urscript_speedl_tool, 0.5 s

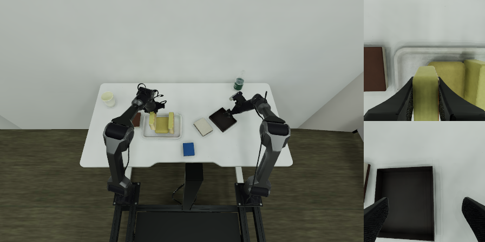R 304 962 624, -39 87 30, 79 14 60, 99. L -163 925 594, 2 98 19, 100 -3 2, 26. Camera 1033, 1 87 50, 100 -1 0

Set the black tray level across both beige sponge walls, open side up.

speedl(in_tool([-0.010, 0.007, 0.019, -0.01, -0.01, -0.01]), a=5) # right
rq_move(1) # right
speedl(in_tool([-0.010, -0.007, 0.027, 0.01, 0.00, 0.02]), a=5) # left
rq_move(255) # left
